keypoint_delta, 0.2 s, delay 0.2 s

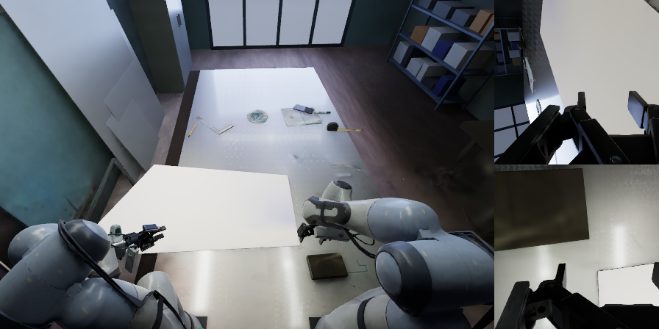R 272 997 454, -20 96 -21, -98 -20 2, 88. L -396 975 496, 69 45 56, -35 89 -28, 49. Camera 1109, -1 73 68, 100 1 0

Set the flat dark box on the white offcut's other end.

R558497475494502499495496494 L646471534493527452513548452
